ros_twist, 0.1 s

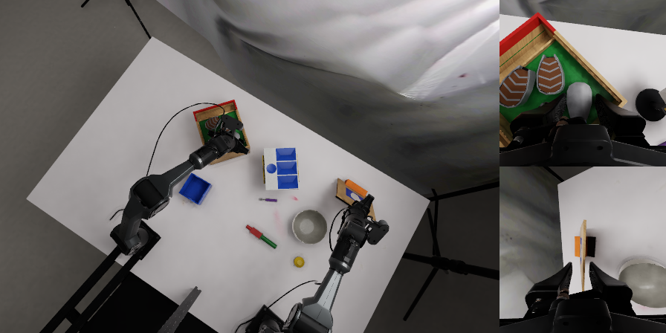R 510 -314 199, 50 -15 -85, -86 2 -51, 30. L 512 192 97, 43 4 -90, 9 -100 0, 50. Camera 276 -30 1187, 16 10 -98, 54 -84 0

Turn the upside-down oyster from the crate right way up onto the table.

right_twist: {linear: {x: 0.000, y: 0.000, z: 0.000}, angular: {x: 0.00, y: 0.00, z: 0.00}}
right_gripper: {position: 0.030}
left_twist: {linear: {x: 0.000, y: 0.000, z: 0.000}, angular: {x: -0.01, y: 0.02, z: 0.02}}
left_gripper: {position: 0.046}
